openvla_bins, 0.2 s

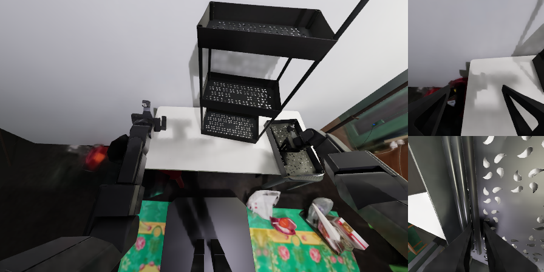R 438 79 721, -34 48 81, 94 14 32, 20. L -252 -93 638, -10 -48 87, 99 6 15, 99. Base. Camera 685, 0 -50 -87

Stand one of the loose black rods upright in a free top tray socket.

128 127 128 130 140 121 54 128 128 128 128 128 128 252 128 128 128
